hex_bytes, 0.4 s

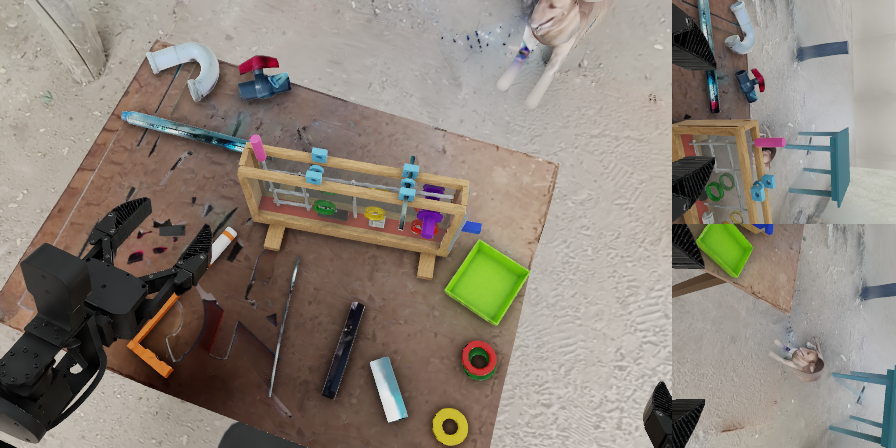R 400 627 75, 10 59 80, 99 -1 -12, 105. L -196 631 276, 38 33 86, 91 3 -41, 76. Camera 845, 0 92 39, 100 0 0

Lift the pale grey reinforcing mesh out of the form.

8008008008008008000008B8944A1698EA437A2884
